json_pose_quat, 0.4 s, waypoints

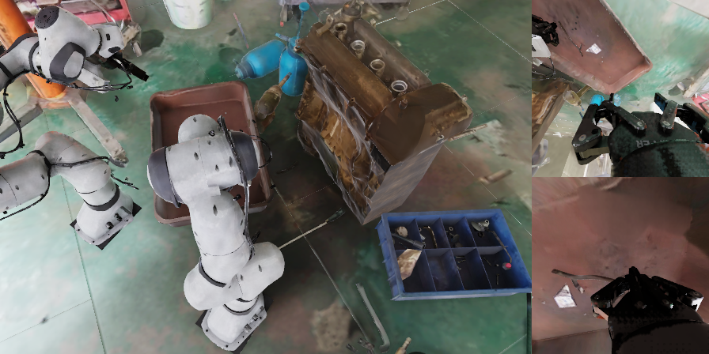R 293 3 17, -5 8 -100, -85 -53 0, 7. L 346 361 385, 48 -1 -88, -1 100 -2, 88. Camera -146 -496 1198, 42 29 -86, 56 -83 0
{"right": {"position": [0.293, 0.003, 0.017], "rotation": [0.023, -0.873, 0.485, 0.040], "gripper": 0.007}, "left": {"position": [0.346, 0.361, 0.385], "rotation": [0.248, -0.007, 0.969, -0.008], "gripper": 0.088}}

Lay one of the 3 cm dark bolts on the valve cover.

{"right": {"position": [0.293, 0.001, 0.027], "rotation": [0.021, -0.873, 0.485, 0.037], "gripper": 0.000}, "left": {"position": [0.343, 0.353, 0.382], "rotation": [0.243, 0.008, 0.970, -0.010], "gripper": 0.048}}
